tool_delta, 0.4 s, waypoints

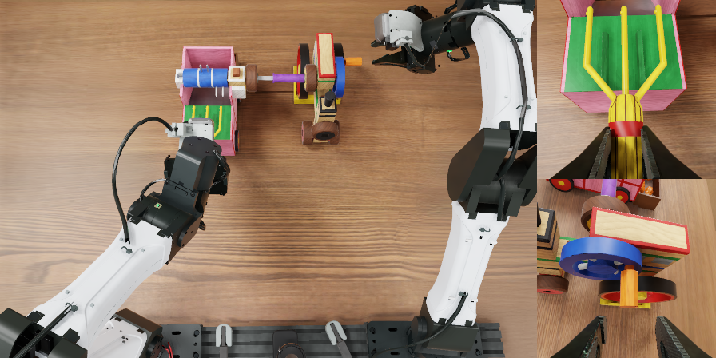R 194 703 475, -71 69 17, -3 -27 96, 33. L -124 780 308, 2 69 72, 100 -1 -2, 19. Camera 905, -1 95 32, 100 1 0

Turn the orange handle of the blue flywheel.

R491501506501501502501 L497498495502500500481
